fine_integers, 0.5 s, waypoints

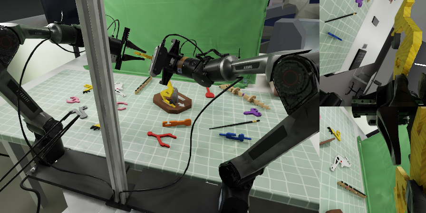R 252 4 294, 56 82 -12, 42 -16 89, 8. L 275 65 295, 33 -89 -32, 43 -16 89, 19. Camera -390 -207 531, 81 25 -54, 29 -96 0
25166,432,29396,11482,19731,20198,766,27491,6454,29469,17741,6627,-4,1929

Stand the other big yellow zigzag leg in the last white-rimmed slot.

35823,-2041,39352,17802,13771,22099,0,27188,6583,29624,17800,6585,56,2162
